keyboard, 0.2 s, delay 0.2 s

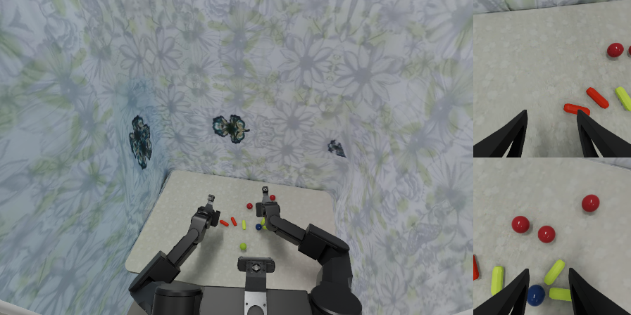R 142 1050 628, -6 84 54, 99 1 10, 40. L -111 1042 600, 21 71 67, 95 0 -31, 51. Camera 1162, 0 73 68, 100 -1 0

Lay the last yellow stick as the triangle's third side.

R> a29 f15 s11 k7 e1 x1 L> x1
